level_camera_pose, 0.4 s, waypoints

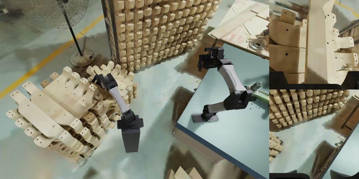R 536 876 775, -4 67 74, 100 -1 7, 74. L -305 1305 914, -31 67 68, 52 -47 71, 37. Camera 1109, 1 84 54, 100 -1 0
R634719444496567574600499507074 L424826478469567568552453571037

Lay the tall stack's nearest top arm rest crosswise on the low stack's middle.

L424843480471560575550443565000
